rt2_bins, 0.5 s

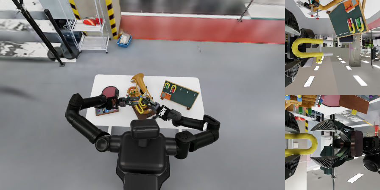R 421 27 289, 57 82 0, 0 0 100, 45. L 392 50 290, 14 -99 0, 0 0 100, 58. Camera -147 -10 1415, 47 3 -88, 5 -100 -1

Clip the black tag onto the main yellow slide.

0 128 128 128 128 128 128 169 123 176 120 146 132 130 96
